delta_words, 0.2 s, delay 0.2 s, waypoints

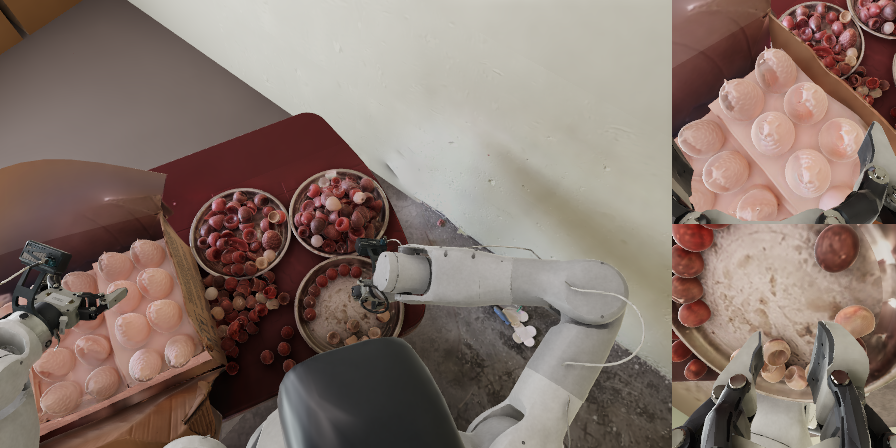R 56 1104 319, -28 96 9, 96 28 2, 34. L -448 827 278, 24 58 78, 95 2 -30, 126. Camera 1169, -1 91 42, 100 1 0

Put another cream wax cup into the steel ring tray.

R left 67 up 1 near 10 tipaway 4 cw 10 tipright 1
